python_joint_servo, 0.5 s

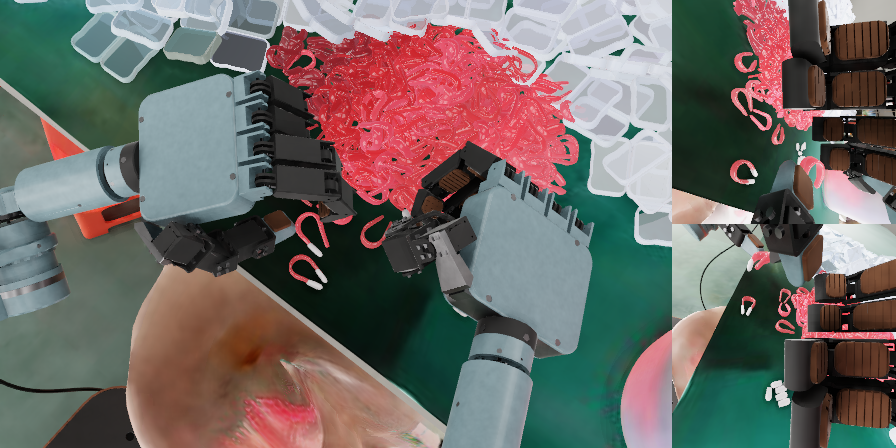R joints 142 -81 -2 68 -41 -44 -39, 516 -52 112, -26 59 -77, -94 3 34, 6, tips -71 -82 98, -69 -100 104, -44 -101 96, -14 -82 62, 5 -92 53. L joints -100 -107 -98 41 -120 -74 -28, 471 21 88, 29 -41 -86, 81 -38 45, 17, tips -67 82 99, -72 114 108, -45 113 101, -12 82 61, 8 92 53. Camera 287 -141 756, 27 20 -94, 62 -79 1
right.servo_j([2.482, -1.405, -0.029, 1.181, -0.722, -0.768, -0.673])
right.gripper.move(0.006)
right.move_thumb(-0.071, -0.082, 0.098)
right.move_index(-0.069, -0.100, 0.104)
right.move_middle(-0.044, -0.101, 0.096)
right.move_ring(-0.014, -0.082, 0.062)
right.move_little(0.005, -0.092, 0.053)
left.servo_j([-1.749, -1.874, -1.707, 0.723, -2.101, -1.285, -0.480])
left.gripper.move(0.017)
left.move_thumb(-0.067, 0.082, 0.099)
left.move_index(-0.072, 0.114, 0.108)
left.move_middle(-0.045, 0.113, 0.101)
left.move_ring(-0.012, 0.082, 0.061)
left.move_little(0.008, 0.092, 0.053)

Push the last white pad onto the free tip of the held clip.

right.servo_j([2.486, -1.446, -0.025, 1.249, -0.313, -0.804, -0.826])
right.gripper.move(0.004)
left.gripper.move(0.015)
left.move_thumb(-0.068, 0.082, 0.099)
left.move_middle(-0.045, 0.112, 0.101)
